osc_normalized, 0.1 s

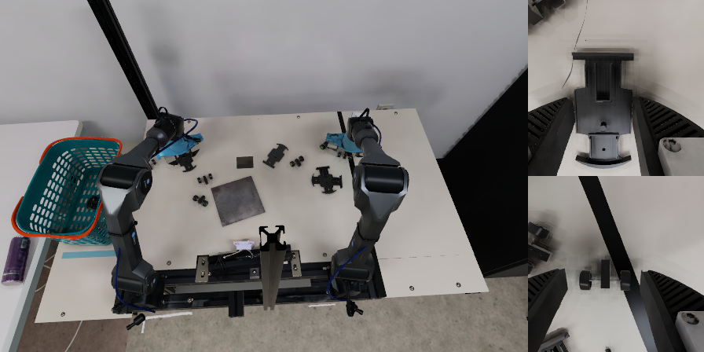R 421 -371 188, 33 -13 -93, -38 -93 0, 67. L 444 217 159, 19 9 -98, 45 -89 0, 49. Camera -172 -49 1061, 50 -2 -86, -5 -100 -1

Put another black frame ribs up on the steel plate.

[-0.002, 0.000, -0.022, 0.001, 0.004, 0.000, -0.43, 0.000, 0.000, 0.000, 0.000, 0.000, 0.000, 0.25]
